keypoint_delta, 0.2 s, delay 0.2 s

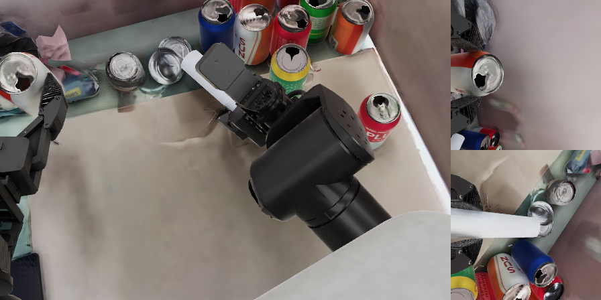R 17 805 389, -26 80 54, 65 -27 71, 39. L -262 620 330, -1 25 97, 100 0 1, 62. Camera 885, 0 94 35, 100 0 0

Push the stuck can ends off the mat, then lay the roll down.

R526549436507479532461505474 L500500500460500499541501500
